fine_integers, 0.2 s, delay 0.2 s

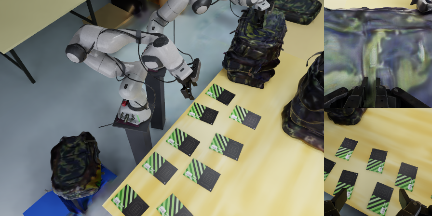R 349 -303 537, 48 1 -88, -1 -100 -2, 88. L 727 564 355, 36 -10 -93, -23 -97 1, 17. Camera 411 -1104 1517, -17 56 -81, 97 24 -4
34927,-30279,53654,-30304,200,-7679,8840,72660,56401,35453,30109,-3414,5750,1663

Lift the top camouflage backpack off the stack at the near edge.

34927,-30280,53655,-30304,199,-7679,8840,72402,56319,39481,30312,-3049,5801,35
